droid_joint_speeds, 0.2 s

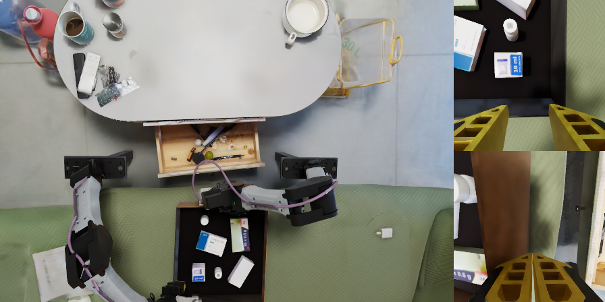R joints 103 107 50 -20 -17 13, -119 -67 -29, -33 14 -93, 94 5 -33, 0. L joints -148 126 109 -50 -13 -58, -417 74 95, -19 -38 -90, -98 -1 21, 40. Camera 151 2 1101, -8 -7 -99, 1 -100 7

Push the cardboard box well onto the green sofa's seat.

[0.01, 0.01, 0.01, -0.01, 0.02, 0.01, 1.00, 0.00, 0.00, 0.00, 0.00, 0.00, 0.00, 0.58]
